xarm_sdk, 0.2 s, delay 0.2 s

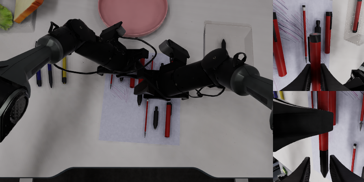R 314 -22 81, 5 70 -71, -6 -71 -70, 27. L 372 -17 64, -6 -69 -72, -4 -72 69, 12. Camera -2 -4 864, 37 0 -93, 1 -100 0
right.set_servo_cartesian([313.9, -22.2, 80.7, -135.6, 0.3, -4.4])
right.set_gripper_position(228)
left.set_servo_cartesian([372.0, -16.5, 64.4, 136.2, 1.0, -4.1])
left.set_gripper_position(100)

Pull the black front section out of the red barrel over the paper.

right.set_servo_cartesian([312.0, -16.1, 67.4, -136.1, 0.4, -4.3])
right.set_gripper_position(239)
left.set_gripper_position(0)
